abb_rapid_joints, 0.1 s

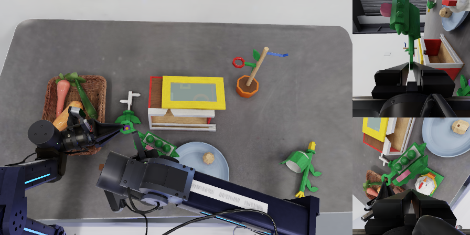R joints 74 107 117 -83 26 -41, 185 55 248, 48 12 -87, -81 -32 -49, 0. L joints 2 92 26 69 76 -90, 302 140 173, 28 -96 -1, 0 1 -100, 6. Camera 11 10 865, 43 -3 -90, 0 -100 4
T_ROB_R: MoveAbsJ [74.0,107.3,117.4,-83.1,26.4,-40.7], vmax, fine, tool0;
T_ROB_R: g_MoveTo 0.0;
T_ROB_L: MoveAbsJ [2.1,92.4,25.9,69.4,75.8,-90.0], vmax, fine, tool0;
T_ROB_L: g_MoveTo 5.9;

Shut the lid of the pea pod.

T_ROB_R: MoveAbsJ [74.2,106.9,116.7,-82.6,27.8,-40.1], vmax, fine, tool0;
T_ROB_L: g_MoveTo 0.0;
